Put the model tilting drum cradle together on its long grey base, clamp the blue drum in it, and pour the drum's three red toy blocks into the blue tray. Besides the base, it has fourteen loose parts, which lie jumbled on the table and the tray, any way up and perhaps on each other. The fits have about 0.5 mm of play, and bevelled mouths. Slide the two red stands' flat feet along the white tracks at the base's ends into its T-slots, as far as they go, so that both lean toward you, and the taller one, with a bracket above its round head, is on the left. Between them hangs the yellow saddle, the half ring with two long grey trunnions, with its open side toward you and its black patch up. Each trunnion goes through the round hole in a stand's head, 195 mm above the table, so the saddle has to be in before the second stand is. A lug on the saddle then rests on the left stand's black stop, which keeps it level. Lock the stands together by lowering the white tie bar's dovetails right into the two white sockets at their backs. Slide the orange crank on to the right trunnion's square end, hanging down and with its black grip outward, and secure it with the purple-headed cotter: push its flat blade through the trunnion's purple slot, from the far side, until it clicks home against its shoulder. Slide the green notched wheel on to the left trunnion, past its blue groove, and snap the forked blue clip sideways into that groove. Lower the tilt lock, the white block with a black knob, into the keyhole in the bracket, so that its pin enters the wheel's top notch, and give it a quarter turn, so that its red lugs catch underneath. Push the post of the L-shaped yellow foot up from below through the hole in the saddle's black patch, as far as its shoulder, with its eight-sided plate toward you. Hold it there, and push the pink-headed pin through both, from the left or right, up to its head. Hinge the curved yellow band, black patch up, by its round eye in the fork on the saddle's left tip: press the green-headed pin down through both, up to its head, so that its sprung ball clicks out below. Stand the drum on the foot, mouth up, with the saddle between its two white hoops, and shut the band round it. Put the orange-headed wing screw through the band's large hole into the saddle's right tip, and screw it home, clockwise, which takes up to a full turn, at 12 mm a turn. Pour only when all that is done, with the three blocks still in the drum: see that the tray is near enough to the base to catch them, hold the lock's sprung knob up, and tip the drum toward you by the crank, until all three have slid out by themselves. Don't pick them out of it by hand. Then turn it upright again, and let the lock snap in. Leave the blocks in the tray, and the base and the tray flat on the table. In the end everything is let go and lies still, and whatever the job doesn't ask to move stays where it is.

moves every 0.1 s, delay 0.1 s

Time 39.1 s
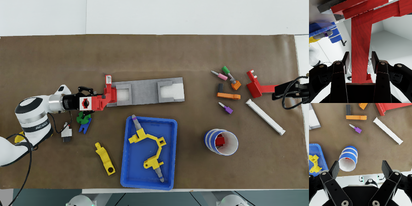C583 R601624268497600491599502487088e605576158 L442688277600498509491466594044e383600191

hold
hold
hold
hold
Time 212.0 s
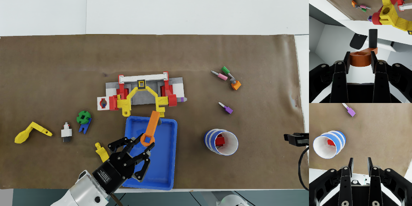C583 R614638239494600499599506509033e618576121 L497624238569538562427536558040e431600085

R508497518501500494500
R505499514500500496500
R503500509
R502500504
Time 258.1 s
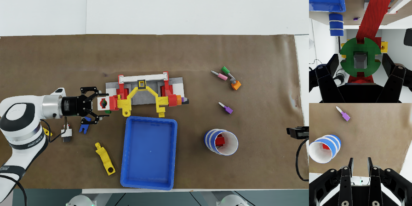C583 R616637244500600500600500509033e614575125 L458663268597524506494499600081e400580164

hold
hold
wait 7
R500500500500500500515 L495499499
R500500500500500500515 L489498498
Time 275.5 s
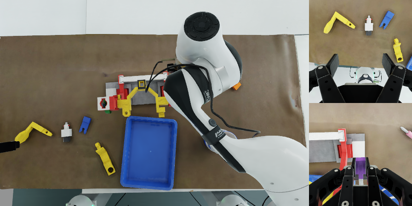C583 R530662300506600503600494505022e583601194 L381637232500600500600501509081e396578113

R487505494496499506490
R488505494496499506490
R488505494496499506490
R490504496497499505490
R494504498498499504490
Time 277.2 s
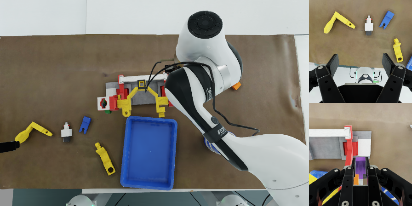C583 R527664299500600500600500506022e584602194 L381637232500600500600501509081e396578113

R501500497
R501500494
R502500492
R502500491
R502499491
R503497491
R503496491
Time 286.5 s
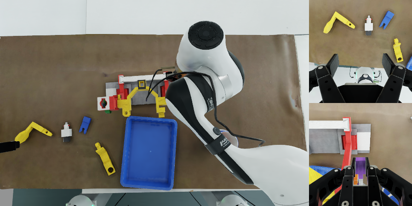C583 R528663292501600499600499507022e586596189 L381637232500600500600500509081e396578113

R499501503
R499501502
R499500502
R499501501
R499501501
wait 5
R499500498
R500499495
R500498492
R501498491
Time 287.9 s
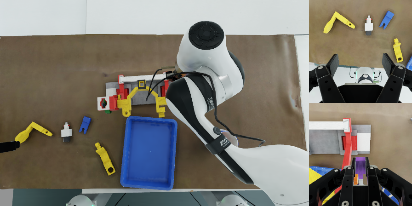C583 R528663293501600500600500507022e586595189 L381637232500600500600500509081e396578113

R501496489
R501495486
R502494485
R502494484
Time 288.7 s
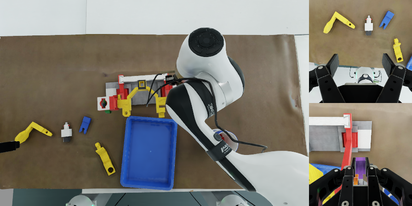C583 R527664289500600500600500507022e587593186 L381637232500600500600500509081e396578113

R504495483
R503496480
R502497479498501499490
R502497480
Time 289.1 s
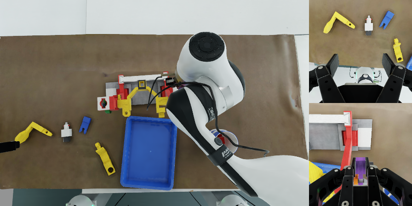C583 R528664287500600500600500508022e587591184 L381637232500600500600500509081e396578113

R501497481498501499490
R500497482
R500497482497501499490
R499498481497501499490
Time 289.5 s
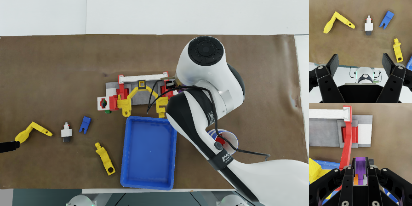C583 R528664285501600499600499508022e588590182 L381637232500600500600500509081e396578113

R499498479496501499490
R498499476496501499490
R498500473495500498490
R497501470495500498490
R497501470495500498490
R497501470495500498490
R500500500500500500490
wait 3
R500500500500500500514
R500500500500500500514
R500500500500500500514
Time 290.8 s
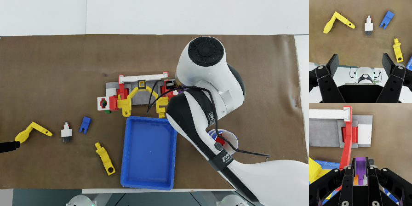C583 R528664285501600499600499508025e588590182 L381637232500600500600500509081e396578113

R500500500500500500508
hold
hold
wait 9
R500494500 L500500500500500500479
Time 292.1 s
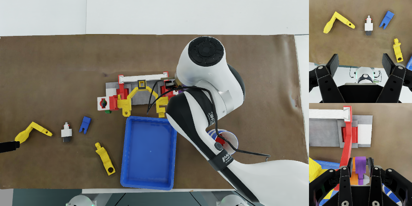C583 R528664285501600499600499508036e588590182 L381637232500600500600500509081e396578113

R500488500 L500500500500500500479
R500482500 L500500500500500500480
R500476499
R503469497
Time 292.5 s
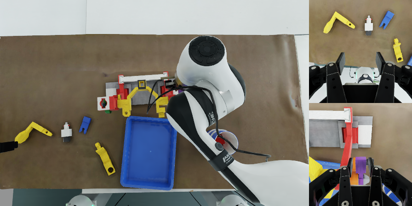C583 R527662285500600500600500508036e588589182 L381637232500600500600500509060e396578113

R505463494499500500500
R515458489499499503500
R524455485499499505500
R543454477500499507500 L505507503499501500500
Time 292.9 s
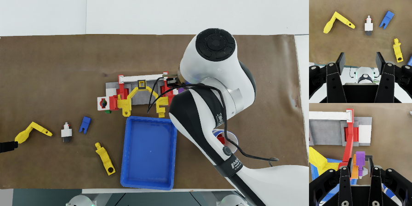C583 R528654285498600501600502509036e589588180 L381637232500600500600500509060e396578113

R557455470500498508500 L510514507497503500500
R571460460502497507500 L518527514494505501500
R578465454504497507500 L524538520492507502500
R580472450506497504500 L532551529489510503500
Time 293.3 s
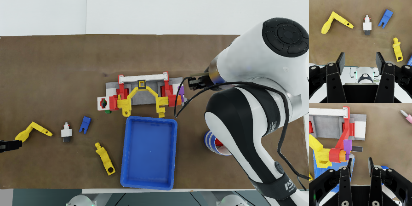C583 R543640281489599501599511512036e595581169 L384640233499600497600501506060e395577116

R580478448507497502500 L538559535487512503500
R579484448507498499500 L542565539486514503500
R578489449506498498500 L543566542485515503500
R577494451504499496500 L542565544485516502500
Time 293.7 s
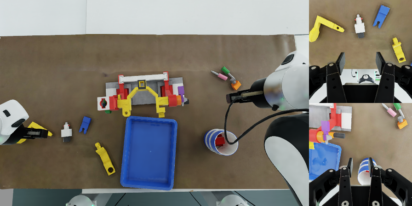C583 R568632269487599507598512516036e602574148 L395657240495599484600504495060e397575132

R576498452502500494500 L541564545485516501500
R572502456500501493500 L538559543486515500500
R570506459498502491500 L536555541487514499500
R564509462496503490500 L531548535488512499500
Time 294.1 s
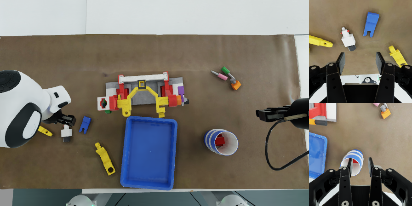C583 R590631258489599509598510516036e605573133 L408675251489595471598505480060e402578155

R558510465495503490500 L527543530489511498500
R548510470494503491500 L520536520491509498500
R542509473495503492500 L515532514492507498500
R535507477495503493500 L508526506494505498500
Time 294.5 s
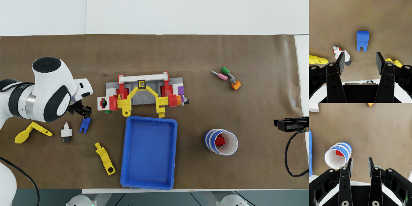C583 R605635251494600505599506513036e606574128 L416689259485592463595503470060e407584172

R531505479496502494500 L504522501496504497500
R525502482497502494500 L502516498497503497500
R522500483497501495500 L501513498498502497500
R519499484498501495500 L501511499499502497500
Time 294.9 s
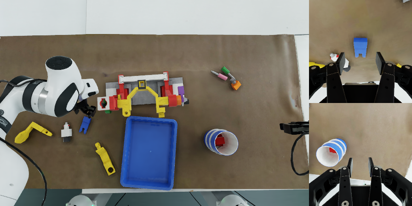C583 R611638248495600502599504510036e606574127 L417695259484590460594502467060e409587177

R517498485498500495500 L501511499499501497500
R515497486498500495500 L501510499
R513496487498500495500 L501509499
R512496488498500495500 L501508500
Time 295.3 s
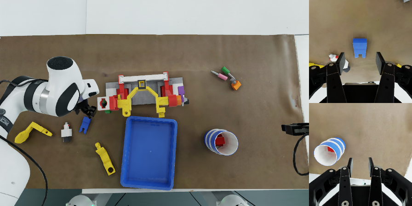C583 R613638247495600501599505509036e606574127 L417696259484590459594502467060e409588177

R512496489499500495500 L500508500
R512496489499500495500 L500507500
R509496491499500496500 L500507500
R506497493499500497500 L499505499
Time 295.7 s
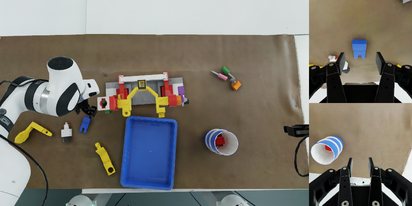C583 R615638245498600500600502509036e606574126 L418697259485590459594500467060e409588178

R503499496 L500503499
R500500499 L500500500
hold
R499501502
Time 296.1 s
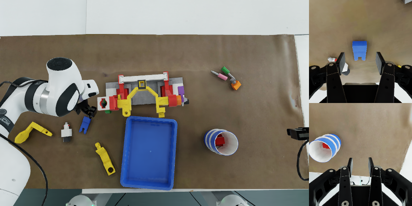C583 R616637244500600500600500510036e606574125 L417698259486590459594499466060e409588178

hold
hold
hold
hold
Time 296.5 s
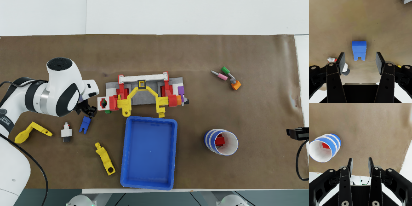C583 R616637243500600500600500510036e606574125 L418698259486590459594499466060e409588178

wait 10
L499503497
L498506495500501501500
L498509494
L497512492
R500499502 L497514492
R500498502 L497515492
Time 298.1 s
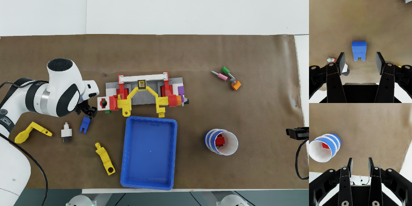C583 R616638244500600499600500510036e606574125 L417699258486590459594499466060e409588178

L496515492
L496514493
L496514493
L496514493
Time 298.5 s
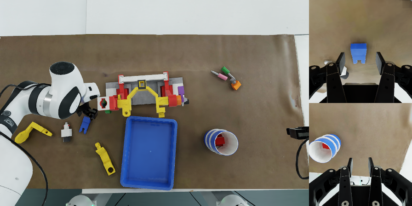C583 R616637244500600500600500509036e606574125 L417703256486590459594499466060e409588178

L495514493
L495514493
L495513494
L495513494
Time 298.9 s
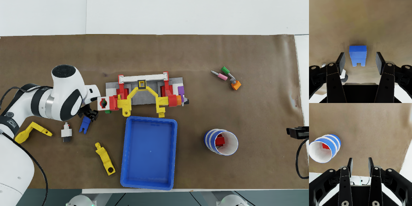C583 R616637244500600500600500509036e606574125 L417706255486590459594499466060e409588178

L495511495
L495509496
L496507497
L496505498
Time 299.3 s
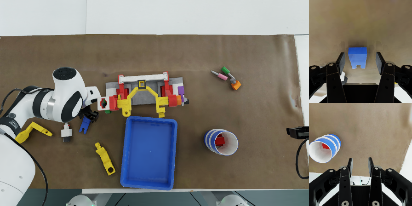C583 R616637244500600500600500509036e606574125 L417708254486590459594499466060e409588178

L496504498
L496504499
L496504499
L496502499
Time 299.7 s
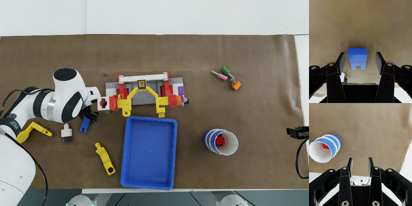C583 R616637244500600500600500509036e606574125 L416709254487590459594499466060e408588178

L497501499
hold
hold
hold
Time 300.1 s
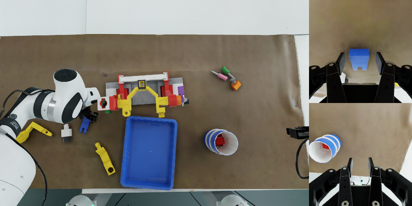C583 R616637244500600500600500509036e606574125 L416710253486590459594499465060e408588178

hold
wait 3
L500499500500500500460
L500500500500500500460
L500500500500500500460
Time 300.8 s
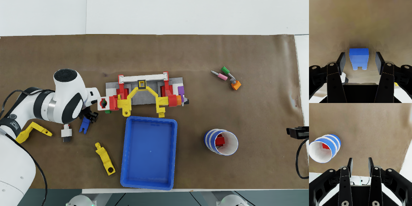C583 R616637244500600500600500509036e606574125 L416709253485590460594500465050e409588178

L500500500500500500460
L500500500500500500466
L500500500500500500466
L500500500500500500466
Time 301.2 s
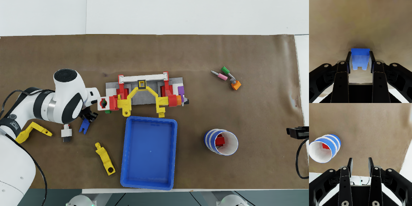C583 R616637244500600500600500509036e606574125 L416709253485590460594500465034e408588178

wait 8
L500495500
L500489500
L500483500
L500478499
L499469496
L499463494
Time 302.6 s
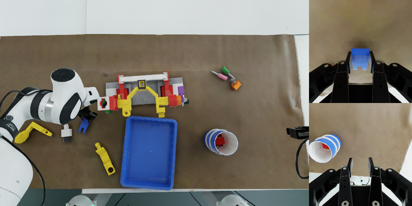C583 R616637244500600500600500509036e606574125 L416706254486591461594500465034e408586176

L498454488499505499490
L498447482500509498490
L498449476501519496490
L498454470502527494490
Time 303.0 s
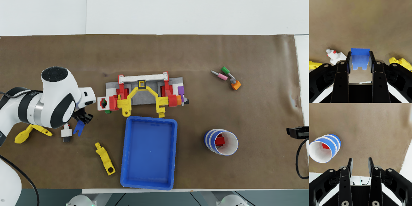C583 R616637244500600500600500509036e606574125 L415693251484591462592500461034e407583168

L499461465502533494490
L500465463502537494490
L502467463503542496490
L504467465503545498490
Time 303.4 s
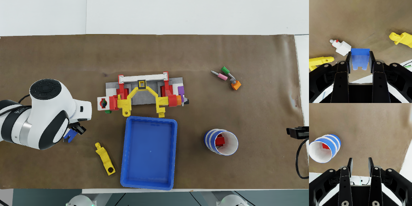C583 R616637244500600500600500509036e606574125 L415681243478593470574496433034e404577153

L507470469503548501490
L510472472503549503490
L512475477502549507490
L513477480500548510490
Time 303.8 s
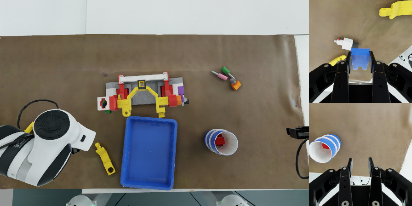C583 R616637244500600500600500509036e606574125 L417672234466593486535499406034e400575136

L514478483498547514490
L515479485496546517490
L516481487494544521490
L516481488492542524490
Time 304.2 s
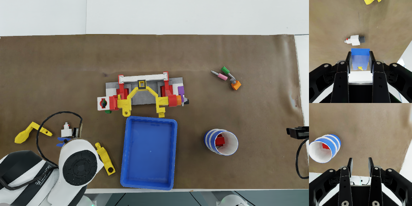C583 R616637244500600500600500509036e606574125 L422666229451587506487499401034e397575125

L517483491489539527490
L518484493487537530490
L519485496485534532490
L522488499483531534490
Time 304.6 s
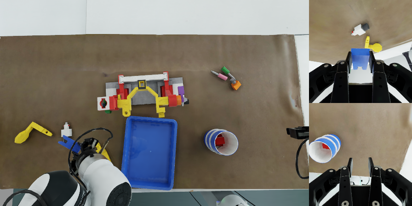C583 R616637244500600500600500509036e606574125 L427662226435572523450482415034e398576124

L525492503480528537490
L528494505478525538490
L532496510476521539490
L536498513475518540490
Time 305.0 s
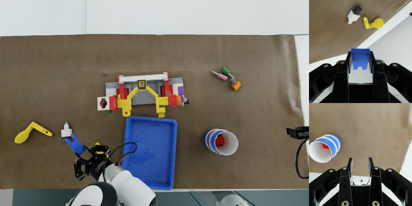C583 R616637244500600500600500509036e606574125 L432659224421551535440448439034e403575129

L538502516473515539490
L540506517473512539490
L539508517474509536490
L537509517475506534490
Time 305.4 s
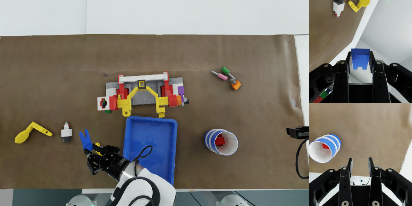C583 R616637244500600500600500509036e606574125 L440658227413526542458416466034e416577143

L533508516478503529490
L529507515480501526490
L525506516483500521490
L522505517485499518490
